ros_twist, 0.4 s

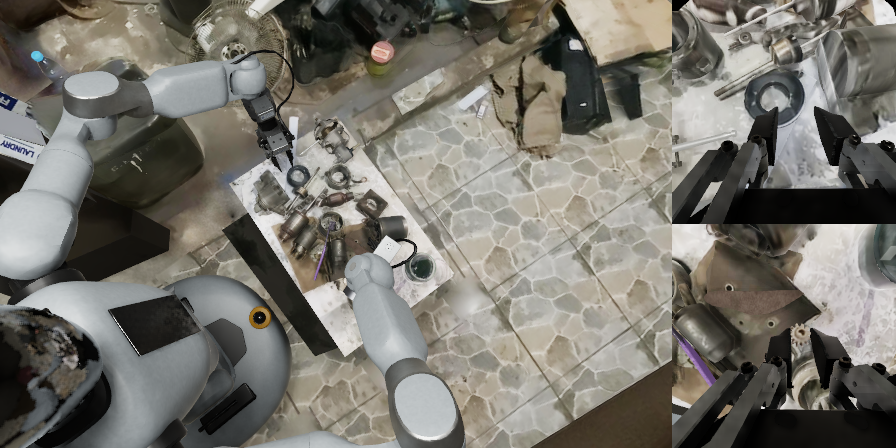R 479 -113 85, 19 6 -98, 27 -96 0, 19. L 472 269 55, -12 -56 -82, -98 21 0, 35. Camera 306 -146 1288, 14 15 -98, 79 -62 2

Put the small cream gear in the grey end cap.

right_twist: {linear: {x: -0.025, y: 0.247, z: -0.004}, angular: {x: 0.03, y: -0.11, z: 0.52}}
right_gripper: {position: 0.007}
left_twist: {linear: {x: 0.000, y: 0.000, z: 0.000}, angular: {x: 0.00, y: 0.00, z: 0.00}}
left_gripper: {position: 0.034}
